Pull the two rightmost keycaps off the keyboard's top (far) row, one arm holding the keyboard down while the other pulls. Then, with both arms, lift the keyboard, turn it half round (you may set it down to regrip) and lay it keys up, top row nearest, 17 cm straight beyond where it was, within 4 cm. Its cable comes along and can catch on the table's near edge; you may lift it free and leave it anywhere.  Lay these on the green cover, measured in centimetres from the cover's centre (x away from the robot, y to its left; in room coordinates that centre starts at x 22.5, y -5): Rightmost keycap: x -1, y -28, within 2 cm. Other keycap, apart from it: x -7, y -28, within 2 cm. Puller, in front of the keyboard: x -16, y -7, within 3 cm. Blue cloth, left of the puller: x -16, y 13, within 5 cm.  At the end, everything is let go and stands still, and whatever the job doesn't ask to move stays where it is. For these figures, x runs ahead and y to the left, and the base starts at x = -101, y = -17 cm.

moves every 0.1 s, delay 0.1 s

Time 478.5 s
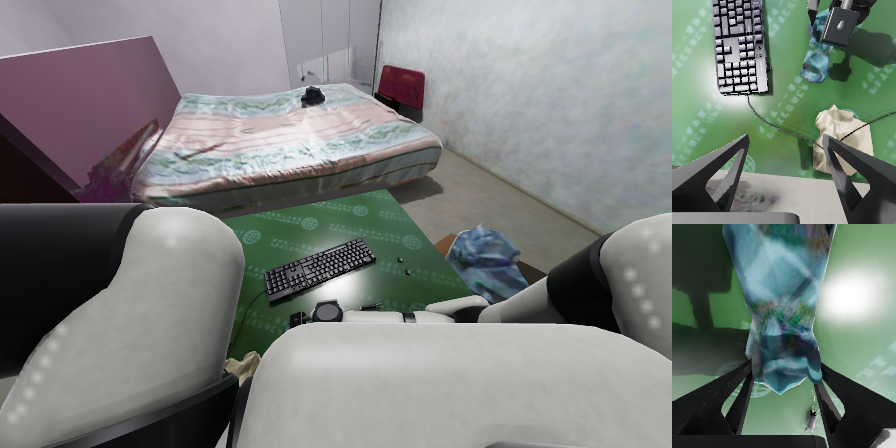C545 R492670307501600500488500599065e562591281 L426635309541590516535500406089e409516254

R491499506
R491499506
R490499507
R491498506
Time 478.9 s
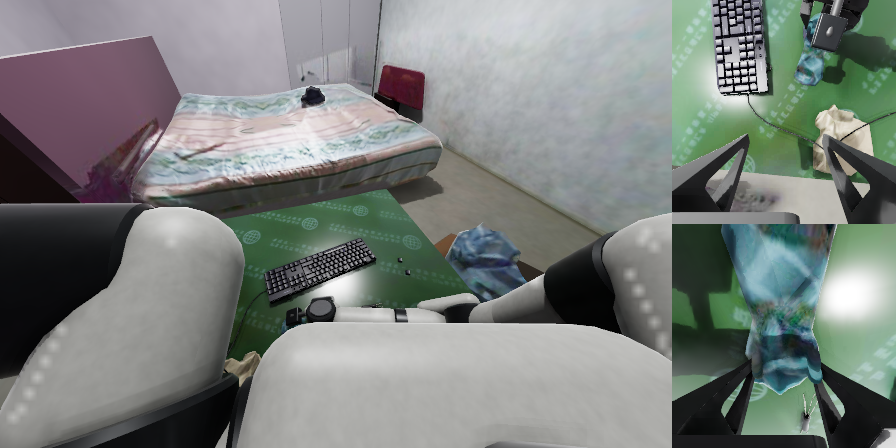C545 R490670309502600500489500599065e559591282 L426635309541590516535500406089e409516254

R493499506e493502498
R492499506e493503497
R492500506500501501500
R494499504
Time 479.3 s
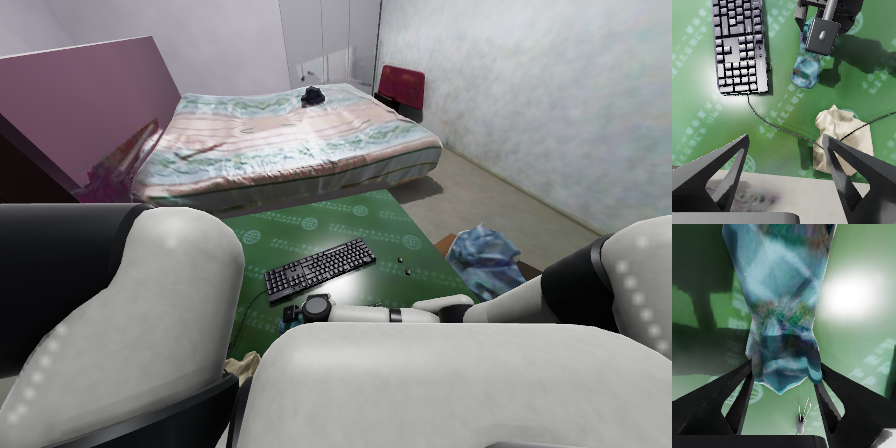C545 R487670311501600499489501599065e556592281 L426635309541590516535500406089e409516254

R496498504
R498499504
R499499504
R500499504
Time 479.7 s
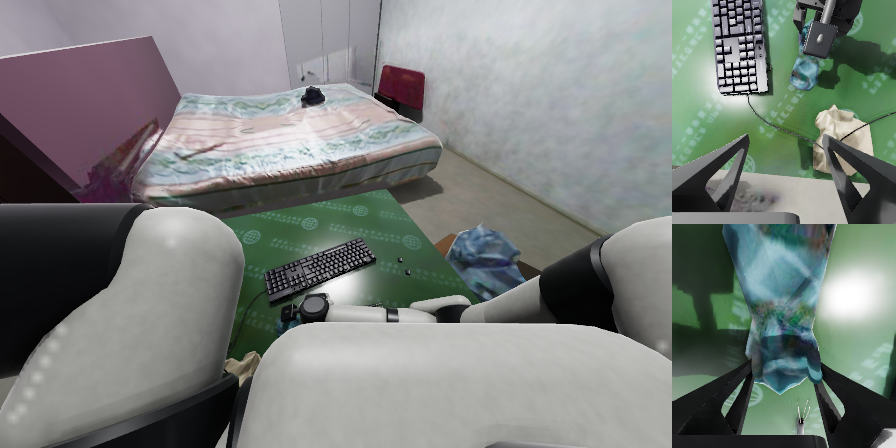C545 R486671311501600499490501599065e555592281 L426635309541590516535500406089e409516254

R499499504
R500499502
hold
hold
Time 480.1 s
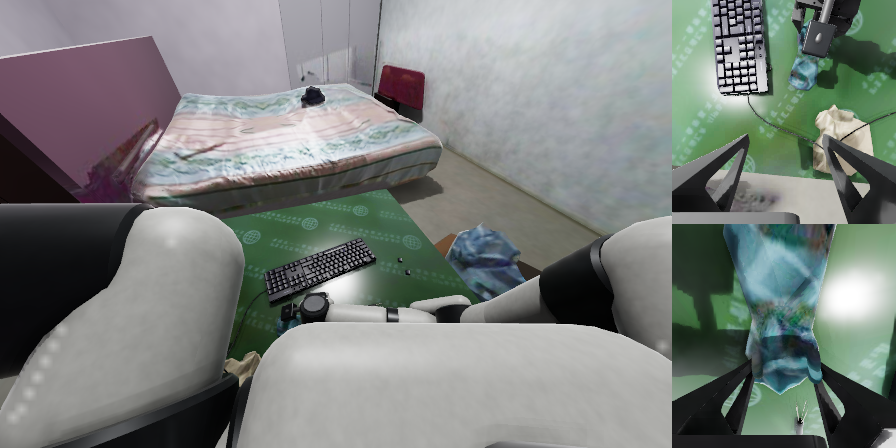C545 R486670311500600499490501599065e555592281 L426635309541590516535500406089e409516254

R500499501500500500523
R500499501500500500523
R500500501500500500515
hold
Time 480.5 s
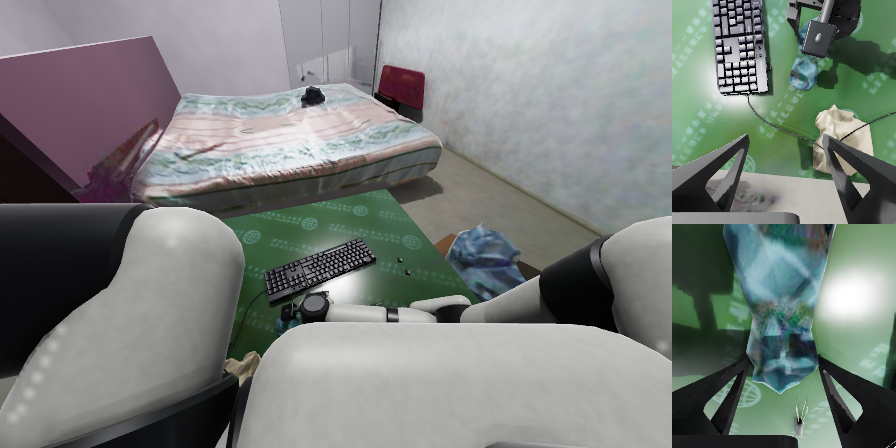C545 R486670311500600499490501599086e555592281 L426635309541590516535500406089e409516254

hold
hold
hold
R501480499500500501500
R501460499500500502500
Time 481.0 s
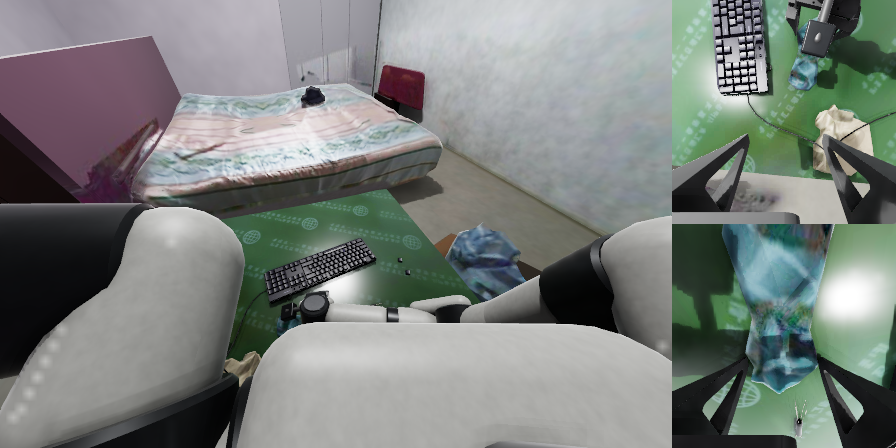C545 R486669311500600498490502600086e556592282 L426635309541590516535500406089e409516254

R502454502500500509500
R507462501499500515500
R515471497497501516500
R515473494496501515500
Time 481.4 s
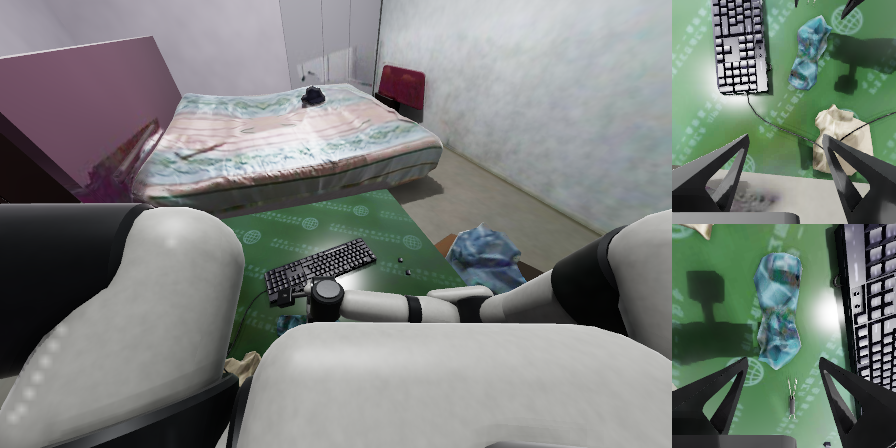C545 R483652313486599500489499599086e564589284 L426635309541590516535500406089e409516254

R508484494497500509500
R504497496
R502503496
R500501497
